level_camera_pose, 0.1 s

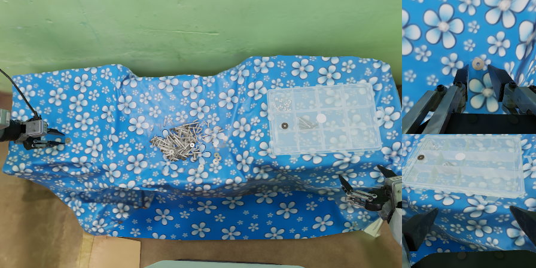R 334 767 146, -20 59 78, 97 3 23, 101. L -527 847 278, 39 91 12, 15 7 -99, 28. Camera 873, -9 95 31, 100 9 0
R584692286480559578597503523101 L368712319539591512515507401028

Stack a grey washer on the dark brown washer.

L369713320539592510514505401028
